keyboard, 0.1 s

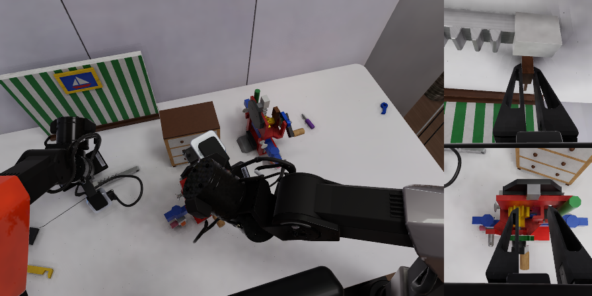R -31 487 238, -41 65 64, 84 1 54, 26. L -342 646 329, -30 87 40, -81 -1 -59, 9. Camera 663, 0 85 52, 100 0 0

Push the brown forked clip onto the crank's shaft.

R> d11 s6 l1 L> r9 s1 x9
